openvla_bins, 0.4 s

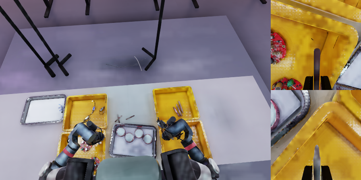R 237 325 1179, -5 40 91, 70 -64 32, 10. L -270 366 1153, 11 48 87, 93 -35 8, 7. Camera 1274, -1 -49 -87

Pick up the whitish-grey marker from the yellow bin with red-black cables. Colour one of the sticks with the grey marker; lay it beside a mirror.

95 97 115 139 102 76 0 170 110 135 125 145 68 0
